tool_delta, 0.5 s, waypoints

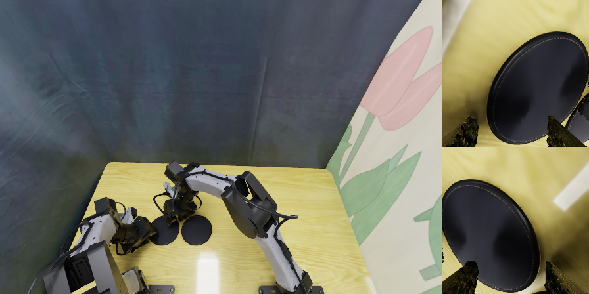R -164 790 357, -39 87 -29, 71 48 51, 52. L -240 790 300, 41 87 28, 69 -49 53, 52. Camera 816, 1 74 68, 100 -1 0

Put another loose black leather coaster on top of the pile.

R495506518502495502479 L497502505497496499479
